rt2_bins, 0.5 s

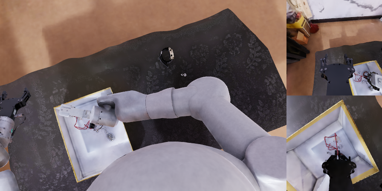R 313 159 80, 18 29 -94, 87 -50 1, 5. L 456 365 265, 78 -15 -60, -17 -99 2, 69. Camera 142 -6 1194, 17 -6 -98, -32 -95 0

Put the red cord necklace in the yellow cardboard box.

0 127 128 120 128 128 128 246 128 128 128 128 128 128 0
